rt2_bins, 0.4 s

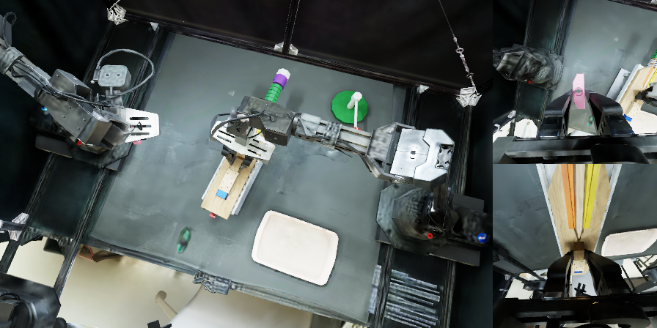R -8 38 143, -24 4 -97, -19 -98 0, 20. L -17 273 257, 37 14 -92, 28 -96 -3, 25. Camera -204 -40 936, 24 7 -97, 26 -97 0

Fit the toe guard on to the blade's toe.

0 128 128 128 128 128 128 208 119 121 133 148 128 74 255
